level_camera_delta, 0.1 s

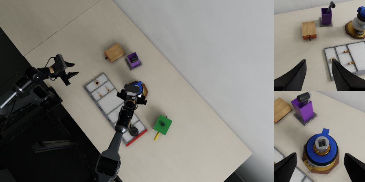R -10 1224 242, 19 77 61, 96 0 -29, 83. L -338 1160 356, 66 67 34, 45 1 -89, 45. Camera 1387, 0 98 20, 100 0 0

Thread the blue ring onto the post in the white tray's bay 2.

R502496503502500500501 L500500500500500500501
